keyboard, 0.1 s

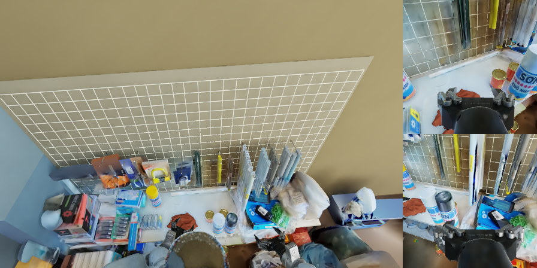R 275 1085 384, -29 56 77, 93 -1 36, 104. L -119 1168 468, 31 55 77, 91 5 -40, 86. Camera 1283, -2 71 70, 100 3 0

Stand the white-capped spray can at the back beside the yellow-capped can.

L> d14 s6 e2
